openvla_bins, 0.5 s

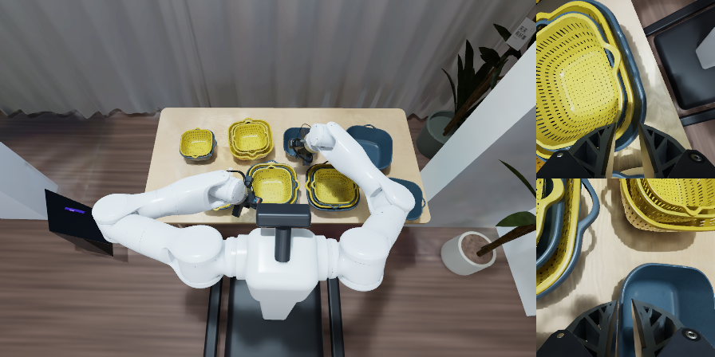R 123 -109 1345, -34 16 93, 0 -99 17, 12. L -67 86 1219, 28 23 93, -35 93 -13, 20. Camera 1240, 0 -46 -89

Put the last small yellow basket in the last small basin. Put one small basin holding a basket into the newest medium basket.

77 121 125 126 124 122 37 72 134 130 127 126 124 68
